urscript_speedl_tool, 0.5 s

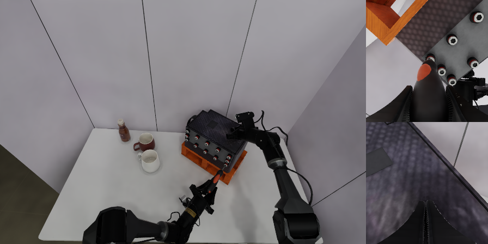R 251 637 544, -26 64 73, 94 1 33, 0. L 140 734 322, 62 -3 78, -57 -70 43, 32. Camera 901, 2 74 68, 100 -3 0

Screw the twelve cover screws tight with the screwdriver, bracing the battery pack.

speedl(in_tool([0.000, 0.000, 0.000, 0.00, 0.00, 0.00]), a=5) # right
rq_move(255) # right
speedl(in_tool([-0.003, 0.002, 0.003, -0.01, 0.00, -0.02]), a=5) # left
rq_move(255) # left
